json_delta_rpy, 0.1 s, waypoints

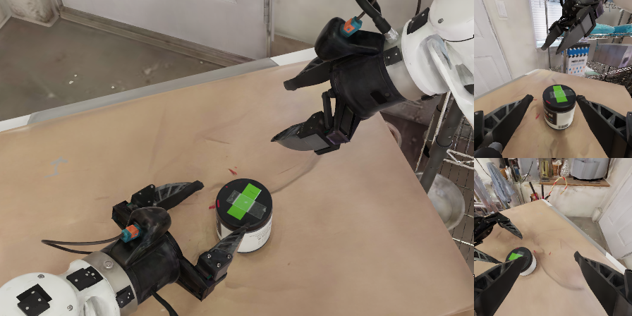R 568 -188 156, 46 54 -71, 76 -65 0, 81. L 509 -68 86, 35 -89 -31, -93 -36 0, 82. Camera 184 54 716, 51 -24 -83, -42 -91 0

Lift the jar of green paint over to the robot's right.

{"right": {"position": {"x": -2.5, "y": 4.7, "z": 3.5}, "rotation": {"roll": -3.0, "pitch": 0.9, "yaw": 1.8}}, "left": {"position": {"x": -1.0, "y": -8.8, "z": -19.8}, "rotation": {"roll": 0.0, "pitch": 0.0, "yaw": 0.8}}}
